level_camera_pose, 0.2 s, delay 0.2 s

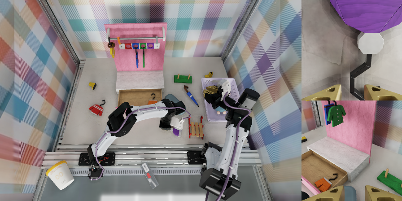R 263 634 417, -64 18 75, 76 0 65, 17. L 89 932 354, 4 100 0, -23 0 -97, 20. Camera 954, 0 87 50, 100 1 0
R566658354436518575576500565017 L522733339504600500477500403020

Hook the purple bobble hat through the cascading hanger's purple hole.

R566658354436518575576500565016 L523734339504600499477500403019
